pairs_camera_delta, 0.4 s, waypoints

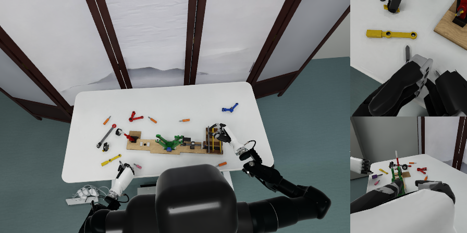R 170 70 1019, -97 -18 16, 24 -81 53, 20, tips -18 142 184, -14 179 189, -25 143 149, -46 148 144, -68 151 138. L -271 279 1090, -30 -6 95, 85 -47 24, 18, tips 45 122 189, 45 181 194, 49 130 149, 69 135 140, 89 138 130. Camera 1143, 0 -47 -88

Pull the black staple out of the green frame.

R: position x=-19 y=+6 z=+3 rotation rx=-16.6 ry=-13.0 rz=+15.3 grip=+7 thumb thumb_x=+0 thumb_y=+1 thumb_z=+0 index index_x=+0 index_y=-1 index_z=+0 middle middle_x=+0 middle_y=+0 middle_z=+0 | L: position x=+0 y=+0 z=+0 grip=+6 thumb thumb_x=+0 thumb_y=+1 thumb_z=+0 index index_x=+0 index_y=-1 index_z=+0
